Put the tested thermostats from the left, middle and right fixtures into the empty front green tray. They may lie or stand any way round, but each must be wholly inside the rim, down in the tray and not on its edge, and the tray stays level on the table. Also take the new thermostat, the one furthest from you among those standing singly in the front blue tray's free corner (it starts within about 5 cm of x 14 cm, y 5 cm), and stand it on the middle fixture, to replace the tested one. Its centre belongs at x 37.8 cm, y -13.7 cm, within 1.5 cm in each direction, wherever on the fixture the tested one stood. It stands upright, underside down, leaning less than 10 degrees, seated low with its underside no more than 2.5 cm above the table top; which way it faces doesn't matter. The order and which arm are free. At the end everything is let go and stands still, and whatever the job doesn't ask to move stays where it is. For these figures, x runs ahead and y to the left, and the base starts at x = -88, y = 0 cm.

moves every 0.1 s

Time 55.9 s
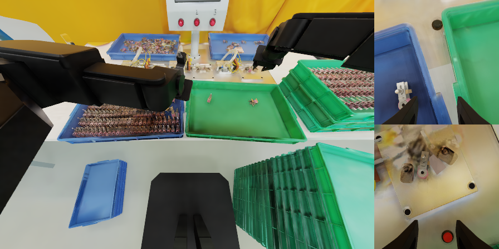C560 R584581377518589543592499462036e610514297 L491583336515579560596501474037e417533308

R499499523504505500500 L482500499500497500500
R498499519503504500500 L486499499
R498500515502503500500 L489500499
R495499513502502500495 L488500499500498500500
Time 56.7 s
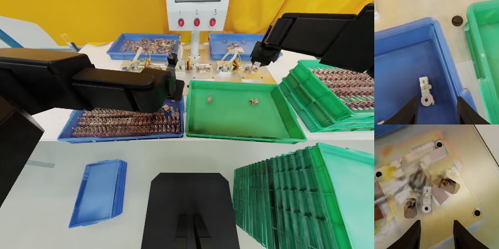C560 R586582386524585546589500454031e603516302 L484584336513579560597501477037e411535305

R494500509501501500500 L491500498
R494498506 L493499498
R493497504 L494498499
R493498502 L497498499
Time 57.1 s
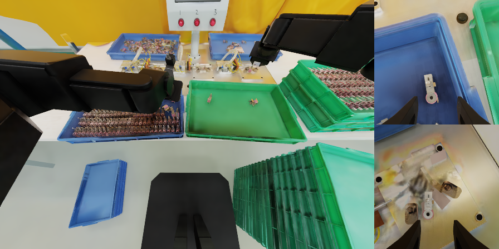C560 R586582388525585546588499452031e601517303 L483585336513579560597501478037e409535304

R493498502 L497498499
R493498502 L497498499
R493498502 L497498499
R494498502 L498499499
R496498501
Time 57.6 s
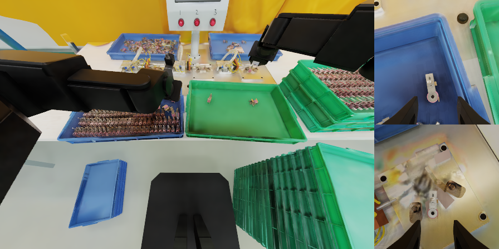C560 R585582388525585546588500453031e601517303 L483584336513579560597501478037e409535304

R498499501
hold
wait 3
R502505504 L498506504
R504511508 L497511507
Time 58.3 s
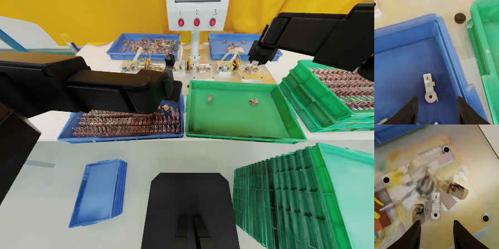C560 R585582389524585547589501454031e600517304 L483585335515579560597500476037e408536304

R504511505 L495511506
R504514501 L495510507
R503512502 L497509506
R502513502 L496512505
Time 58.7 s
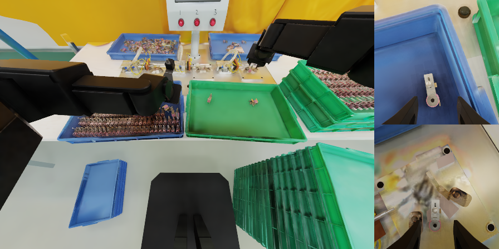C560 R586587391524585547588500453031e599520305 L482589336515579559597500476037e407539302

R501510501 L496509505
R501508500 L497507505
R501507500 L498507504
R501510499 L498508503
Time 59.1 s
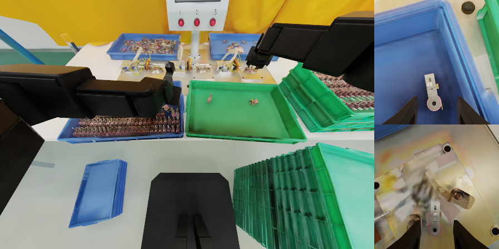C560 R586589391525585547588500453031e598521305 L482592337514579560597500477037e407541302

R500511498 L498509503
R500509498 L498507503
R500505499 L498505503
R500503500 L498502503
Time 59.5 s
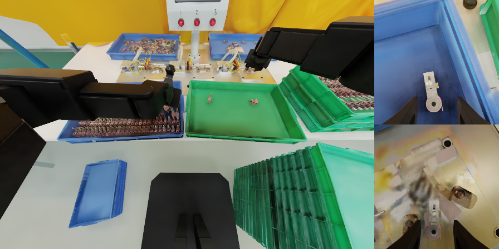C560 R586591391525585546588500453031e598523305 L482594337514579559597500477037e407542302

R500502500 L498501504
R499502499 L498501503
R499502499 L498501503
R499502499 L499501502
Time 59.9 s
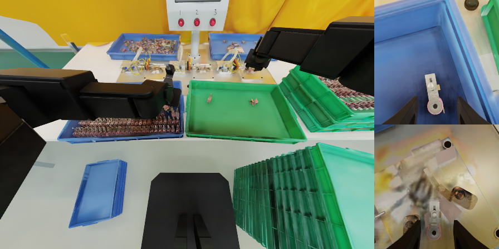C560 R586591391525585546588500453031e598523305 L482594337514579560597500477037e407542302

R499502499
hold
hold
hold
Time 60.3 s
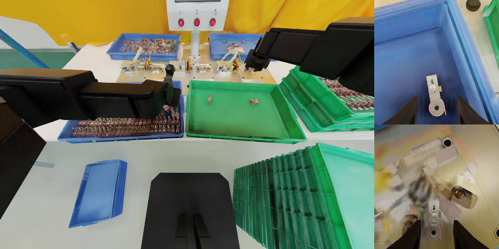C560 R586592391525585546588500453031e598523305 L482594338514579560597500477037e407542302

R500500500500500500468 L501499500500500500463
R500500500500500500468 L500499501500500500463
R500500500500500500483 L501499500500500500478
R500500500500500500488 L500500500500500500488
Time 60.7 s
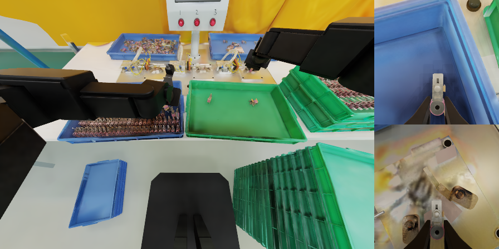C560 R586592391525585546588500453013e598523305 L481594338513579560597500478013e407542302

R500500499500500500488 L501499500500500500488
R500500500500500500488 L500499500500500500488
R498494500 L500488500
R497488499 L500477500
R496474500 L502460502
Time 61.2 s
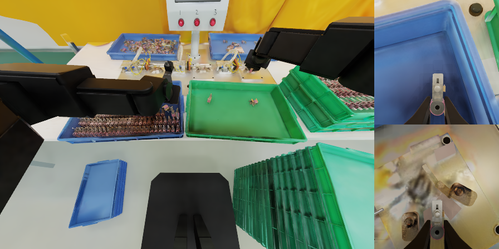C560 R585591390524586545588500452013e598522305 L481590338512580559598501479013e408539302

R497462502 L505451500
R496454496503497500490 L512460512
R494458487504494500490 L520473524502502499490
R495472482502493500490 L519487524
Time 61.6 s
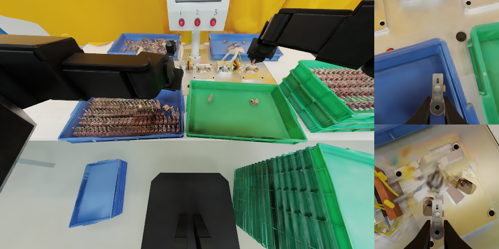C560 R581579387521585547590502457012e602515303 L485578343513579559597501477013e410529305

R492486476501492499490 L517492529
R487491472501490499490 L518495531
R483494467501489500490 L520498534
R491492479501493499490 L513497523
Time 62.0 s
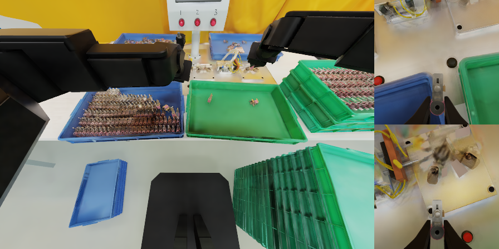C560 R576579376516586549595501468012e609514298 L491577353513579560597501477013e417528309

R489492479501492500490 L513496524500499499490
R488492475502491500490 L517497527
R486492467502489500490 L521496534
R491493478502493499490 L513496523
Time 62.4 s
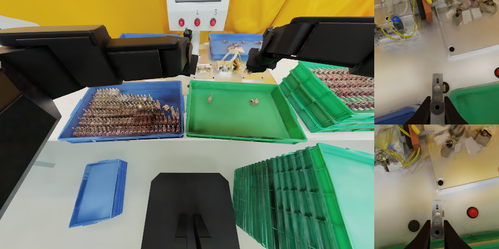C560 R570579366509586551598501480012e613514294 L498578363514580559597501476012e424529311

R491493478502493499490 L513496523501499500490
R489494474502491499490 L517497527
R485496466501489500490 L521497534
R492495478501493500490 L513495524
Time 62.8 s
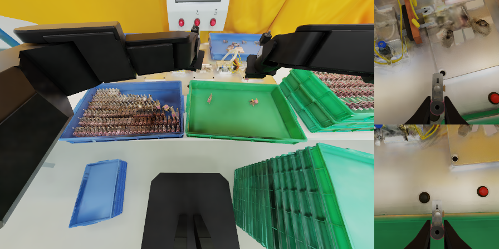C560 R564579356503585552600501491012e616514291 L504579372514580559597501476012e432528314

R491496478501493500490 L511495524
R490499474501492499490 L517496528500500499490
R486501466500490499490 L522496535
R487507470500491500490 L521495536
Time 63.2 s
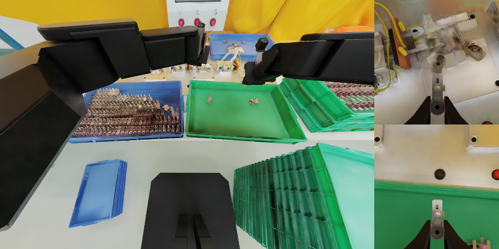C560 R558579347498585553600501503012e618514289 L511579382515580558597501474012e441528316

R491513476501494500490 L518497537501498500490
R495519478500496499490 L516497535
R496523482499497500490 L512505530
R498522488 L509511525
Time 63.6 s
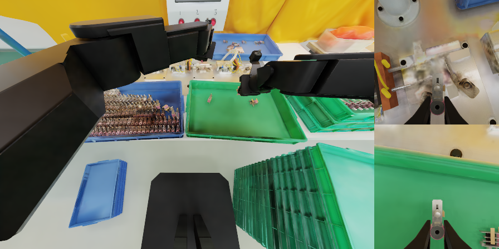C560 R555586340494584554600501509012e619519289 L517580394515579560596502474012e454528317

R501518492 L504513518
R501512494 L502517509
R501506498 L501520503
R501507498 L503520500
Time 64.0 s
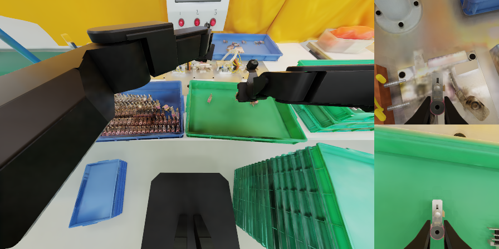C560 R555591338495585553600501508012e619523289 L517585398513579560597502476012e460530316

R501506498 L504515500
R501504499 L504511499
R501503500 L504510498
R501502500 L504511498
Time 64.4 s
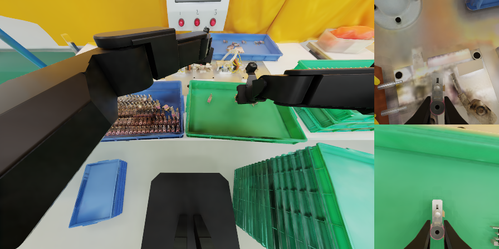C560 R555593337495585553600501508012e619524289 L517589399513579560597502476012e461532316

R501503500 L504512497
R500502500 L505512497
R500502500 L505509497
L504506497
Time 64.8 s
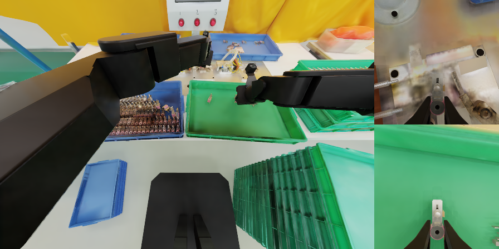C560 R555594337495585553600501508012e619525290 L517591399513579560597501476012e462533316

L505503497
R501501500500499499530 L505503497
R501501500500499499530 L505503497
R501500500500500500525 L505503497
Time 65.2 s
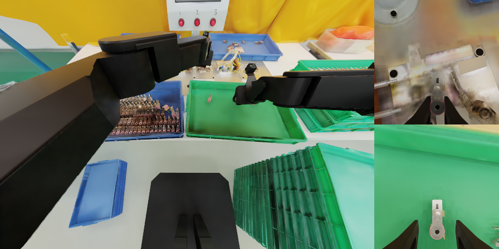C560 R555594337495585553600501509038e618525290 L518592399514579560597501476012e462533316

R501499501500500500506 L504503498
L502501499
hold
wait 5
R501490497 L499500500500501500518
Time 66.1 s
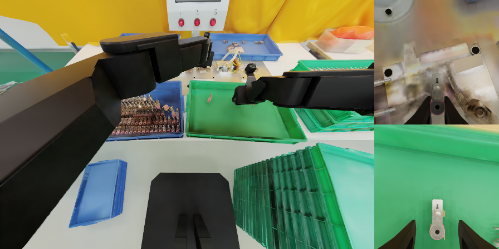C560 R555594337495585552600501509041e619524289 L519592398514579559597501475013e462534316

R501481495 L499500500500501500518
R499470491 L498491497500500500522
R500467487 L498482495500500500509
R500465479 L498472491501502500510
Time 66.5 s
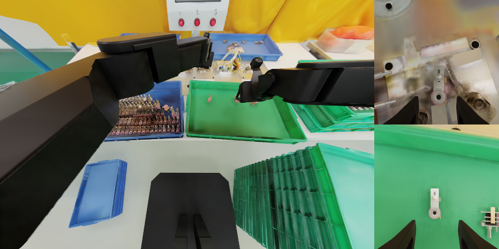C560 R556586333496586551600499508041e620519288 L518591396513580558597501476037e460533316

R500462475 L497463490501502499506
R498470479 L498463487
R498480486 L499470486
R498488490 L501476487
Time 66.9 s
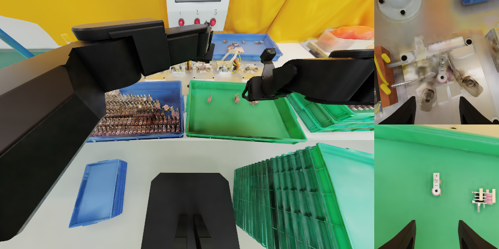C560 R556577326496585552600500509041e622515285 L516581391514580558597501476041e453528317

R500489493 L501479490
R500490495 L500482493
R500493497e501491498 L499484495
R500494498e500492499 L498485496
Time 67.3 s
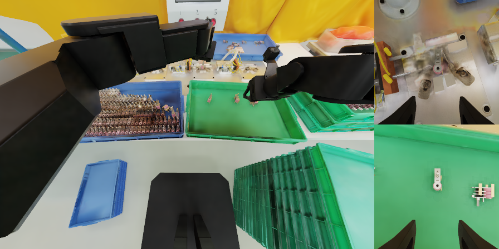C560 R556575325495585552600501509041e622513284 L517578388515580558597501475041e450526317

R501493502 L498485497
R500497500 L497484497
R501498499 L497485496
R500498499 L498485496
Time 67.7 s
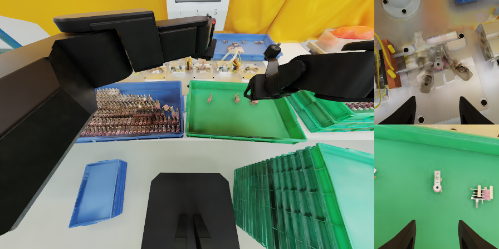C560 R556574325495585552600501509041e622512284 L516575386514580558597501475041e448525317

R500498499 L499488499
L499490500
L498492501
L498492501
L498492502
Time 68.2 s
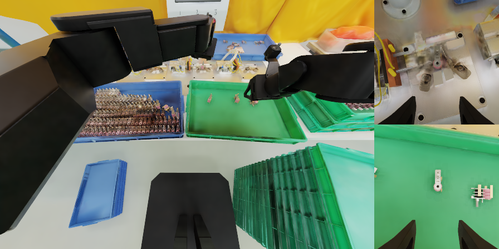C560 R556574325495585552600501509041e623512284 L516575386515580558597501475041e448525316

L498492501
L498493501
L500496501
hold
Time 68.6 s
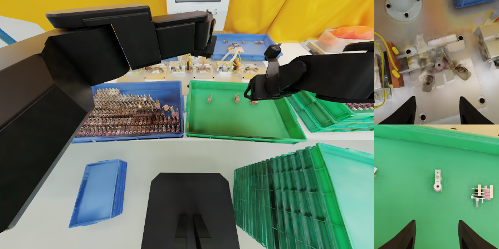C560 R556574325495585552600501509041e623512284 L515573386515579559597500475041e447524316

hold
hold
hold
hold
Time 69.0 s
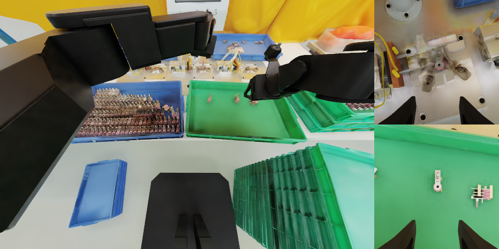C560 R556574325495585552600501509041e623512284 L516573386515579559597500475041e447524316

hold
hold
hold
hold
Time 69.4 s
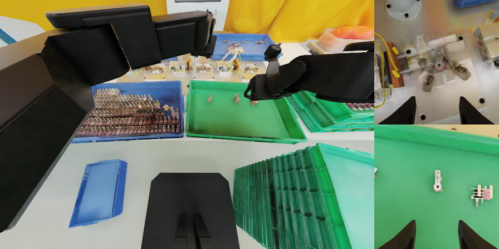C560 R556574325495585552600501509041e623512284 L516573386515579559597500475041e447524316

hold
hold
hold
hold
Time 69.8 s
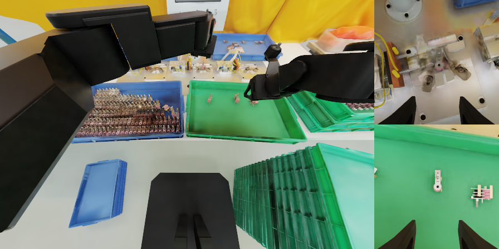C560 R556574325495585552600501509041e623512284 L516573386515579559597500475041e447524316

done
